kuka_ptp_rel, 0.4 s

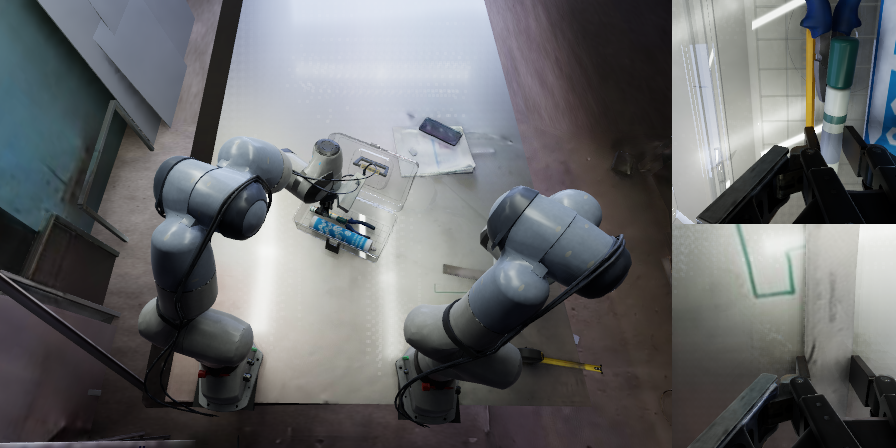R joints -23 12 -17 -156 13 167 44, 286 -564 14, 0 0 -100, 99 -12 0, 37. L joints -13 24 -14 -126 12 149 -104, 489 33 46, 0 0 -100, -93 38 0, 26. Camera -169 -17 1214, 46 1 -89, 5 -100 1

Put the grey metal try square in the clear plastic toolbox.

R: PTP_REL {A1 3.64, A2 -5.13, A3 -5.05, A4 -0.80, A5 -6.68, A6 -4.28, A7 4.96}
R: GRIP(0.3)
L: PTP_REL {A1 4.05, A2 -10.37, A3 -1.07, A4 -4.66, A5 -10.76, A6 -4.87, A7 5.58}
L: GRIP(26.1)
